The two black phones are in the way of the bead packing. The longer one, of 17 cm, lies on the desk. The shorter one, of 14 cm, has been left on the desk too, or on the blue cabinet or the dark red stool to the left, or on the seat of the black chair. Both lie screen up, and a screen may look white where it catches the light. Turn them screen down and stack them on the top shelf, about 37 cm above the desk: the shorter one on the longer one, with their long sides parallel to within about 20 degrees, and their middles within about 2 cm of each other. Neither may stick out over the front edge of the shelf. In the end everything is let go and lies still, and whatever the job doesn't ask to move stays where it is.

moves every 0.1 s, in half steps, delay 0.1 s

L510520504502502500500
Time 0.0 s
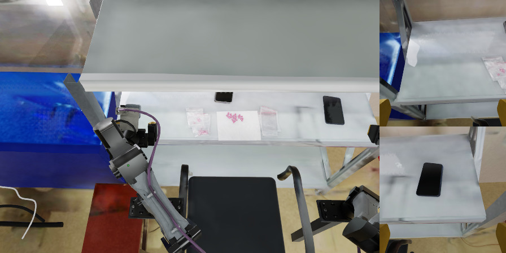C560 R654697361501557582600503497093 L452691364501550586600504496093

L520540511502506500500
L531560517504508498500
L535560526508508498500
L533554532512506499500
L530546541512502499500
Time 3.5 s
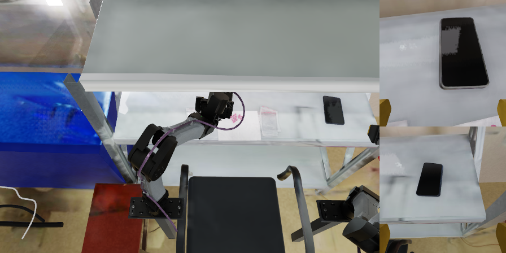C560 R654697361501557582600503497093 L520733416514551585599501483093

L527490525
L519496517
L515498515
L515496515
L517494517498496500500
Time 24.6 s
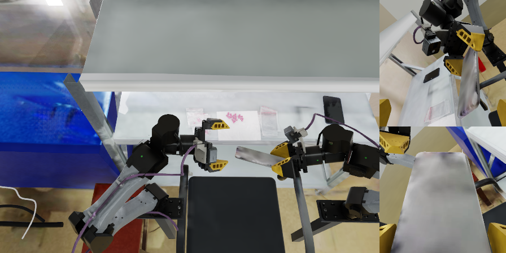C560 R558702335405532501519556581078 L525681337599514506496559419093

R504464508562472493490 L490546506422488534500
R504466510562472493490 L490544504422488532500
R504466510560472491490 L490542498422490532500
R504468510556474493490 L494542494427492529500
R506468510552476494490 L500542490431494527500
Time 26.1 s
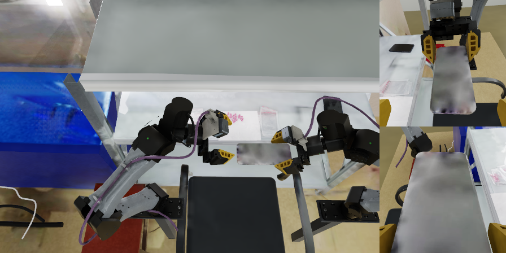C560 R559698339412547501503504600078 L528680341595531504502506400093

R498482502504498506490 L496536492483502515500
R498490502 L494534490485502515500
R498490500 L494528490487502513500
R498490496 L494520490490502510500
R496492496 L494512492494502506500
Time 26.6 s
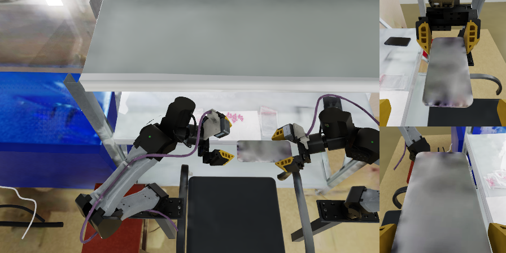C560 R559697340411546502503502600078 L528683341593536502502500400093

R498492496 L496508494
R498494496 L498504496
R498494496
R498494498
R500496498
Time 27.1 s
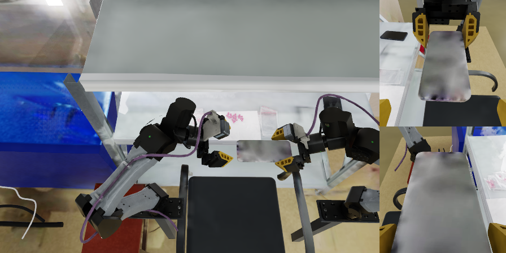C560 R559696339411545501502502600078 L527684340593538501502498400093

hold
hold
hold
L520508497
L540518496
L560532499502500496500
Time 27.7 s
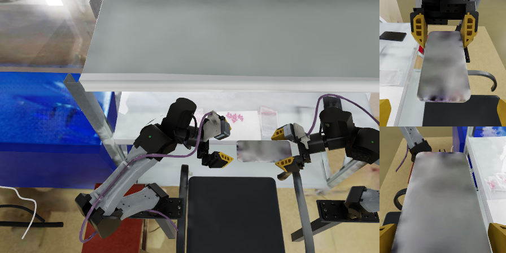C560 R559696339410545501502502600078 L529684338593537497497499400093

L567544513500492496500
L553534525500486496500
L549524528502484496500
L543514528504484494500
L543516522502488494500
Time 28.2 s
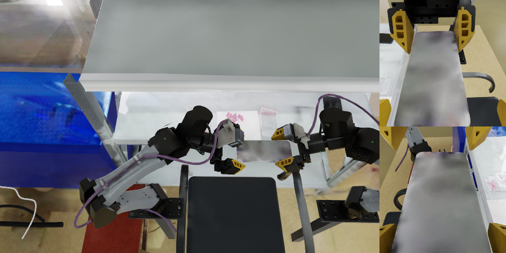C560 R559696339410545501502502600078 L539690336593537495496499400093

L535520522500488496500
L529518523500488498500
L525514519502488498500
L525516519502490498500
L523518517500490498500
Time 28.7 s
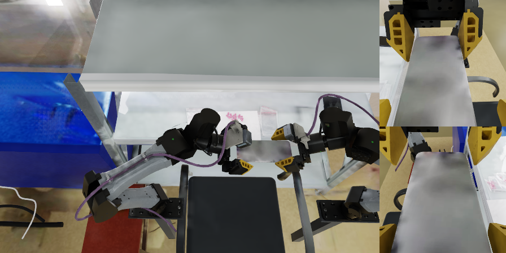C560 R559696339410545501502502600078 L544692337593536496496499400093

L521518519500490498500
L519518517500490498500
L521516515500490498500
L517516515500490498500
L511514517500490500500
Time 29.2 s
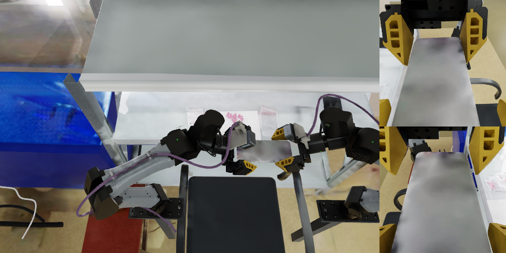C560 R559696339410544501502502600078 L546693337593536497497499400093

L507514516498490500500
L507512516498490500500
L507512516498490500500
L507512516500492500500
L505510512500494500500
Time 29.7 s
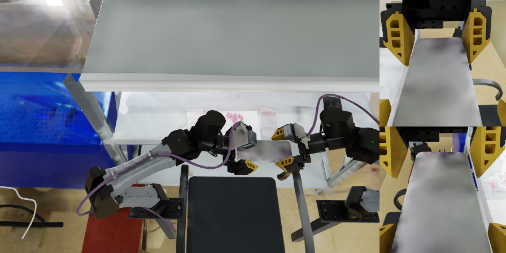C560 R559696339410544501502502600078 L547694338593536498498499400093

L504506508
L502502506
hold
hold
hold
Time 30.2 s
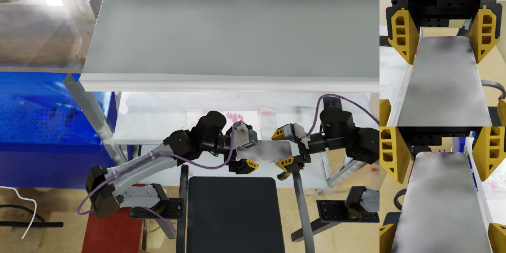C560 R559696339410544501502502600078 L547695339593536500501499400093

hold
L500504500
L502508498
L502506498
L502504500
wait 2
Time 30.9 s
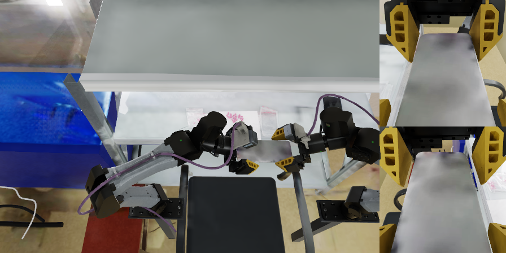C560 R559696339410544501502502600078 L548696339593536500501499400093

hold
L500498498500500498460
L500498498500500500460
L500498498500500500460
L500498498500500500460
L500498498500500500460
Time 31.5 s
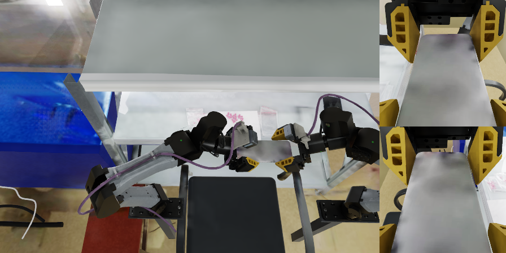C560 R559696339410544501502502600078 L548696340593536500501499400078

hold
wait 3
R498500500500500500515
R498500500500500500515
R498500502500500500514
R502512500 L500496500
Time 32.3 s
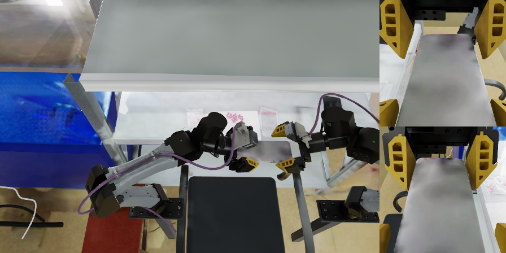C560 R558693339409541501502500600092 L548697339593537501501499400078

R502524498496500494500 L500492500
R502526498496500492500 L502492500
R502526498496500494500 L502492500
R502524498496500494500 L500494500
R516512499496500494500 L498486500
R532498498496500494500 L496478500
R560472497496500494500 L468450508510494494490
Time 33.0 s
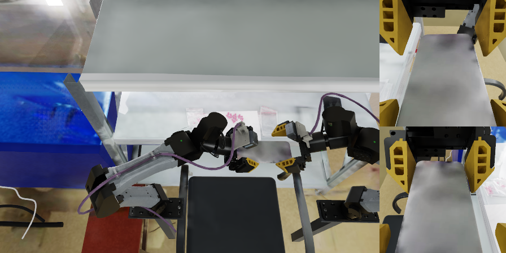C560 R559693340409542502502501600092 L548697339593537501501499400078

R580444492 L437422515518486495490
R586452500498506498500 L415408520529478489490
R582482508496514496500 L405404526537474486490
R568518509490516492500 L417430522535476490490
R551540516489518487500 L433436525528476493490
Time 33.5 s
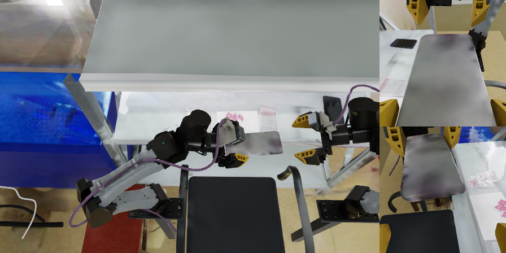C560 R575685344410542513514501599092 L535685341594531515513509401078

R541554520487520487500 L443430527524476493490
R537562526487524487500 L443414529524474491490
R527546519490520490500 L453422522523480489490
R529542525492526492500 L455416520521480489490
R534544534492530492500 L457414524520478491490
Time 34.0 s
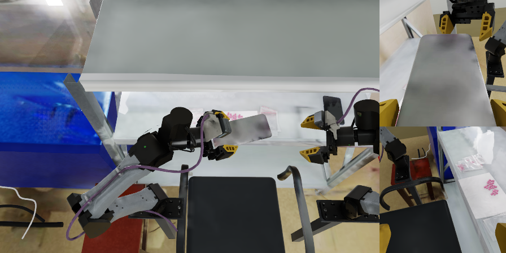C560 R580692348413546519524504597092 L527676345592526528524516404078

R540552542490538492500 L455404530520474491490
R530536537494530494500 L463422526518480493490
R530534537496532496500 L466432538516476495490
R536534544498534496500 L466438550514470499490
R544542548498540494500 L461428558516466499490
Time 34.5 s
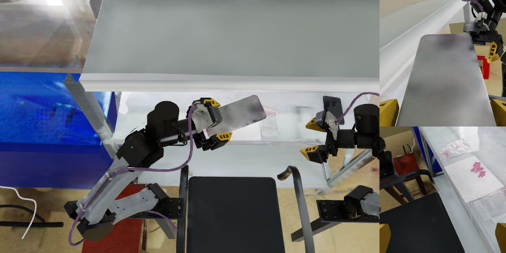C560 R586700353420551531540508591092 L521662349590518540537521409078

R550544550498542494500 L465428572514462501490
R552544550498542494500 L464434578510460502490
R552542548498542494500 L468442581506460504490
R554542549498542494500 L472452587498462504490
R558544549498544494500 L474462589492462504490
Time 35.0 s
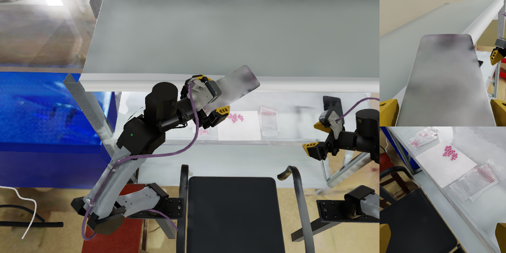C560 R596710361432555547562509578092 L518650366578518560556523420078

R556542547498542494500 L474466581490464502490
R560542549498544492500 L476470579484464497490
R562542551498544492500 L478476583480464495490
R558538547500542494500 L478480577480466495490
R562542549500542494500 L478494579478466493490
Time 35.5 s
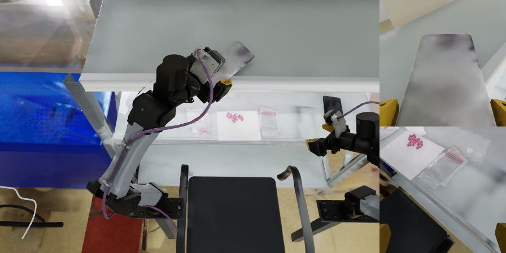C560 R605718367445560559577509563092 L517647381566525570569517429078

R564542551500544492500 L476504579476464493490
R560538549500542494500 L477504571480466493490
R560540553500542492500 L477510569482468493490
R565544557498544492500 L477518565484470493490
R562544553498542492500 L475514555486474493490
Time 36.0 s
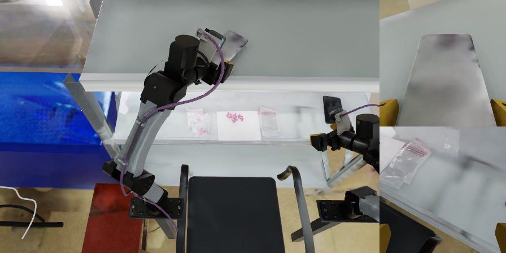C560 R616727375464563569591507541092 L517651397553537576581504441078

R565542555498544494500 L478510541492480494490
R567538557498546494500 L481506529498484494490
R564528553500542494500 L481498517502488494490
R566524553500544492500 L483500515504490496490
R566520551498542492500 L481496511504490496490
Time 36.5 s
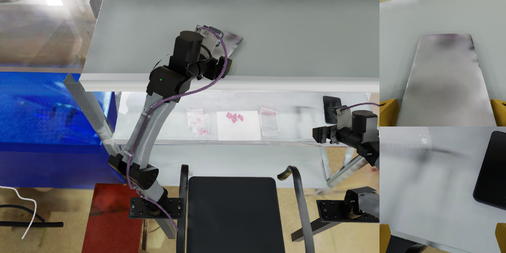C560 R625735383480567571598506521092 L516655402549540577584499446078

R566520549498542492500 L482498507504492498490
R550508536500532494500 L480496503504492498490
R542490536504528494500 L480498501502492500490
R540480538506526494500 L480498501502492500490
R540480540504526494500 L480500501502492500490
